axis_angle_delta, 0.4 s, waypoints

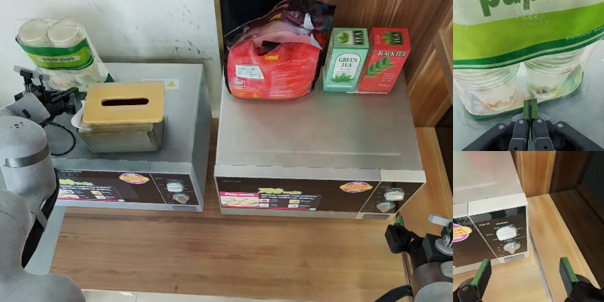R 662 -7 284, 79 26 -56, 31 -95 0, 85. L 508 885 315, 85 19 -49, 23 -97 2, 0. Camera 236 157 1122, 37 31 -88, 55 -83 -6

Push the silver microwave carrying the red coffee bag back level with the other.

right position: 0.0 0.0 0.0; rotation: 0.35 -0.57 0.74 0.1
left position: 1.8 2.6 -0.4; rotation: 0.69 -0.35 0.64 1.2; gripper: 0.0
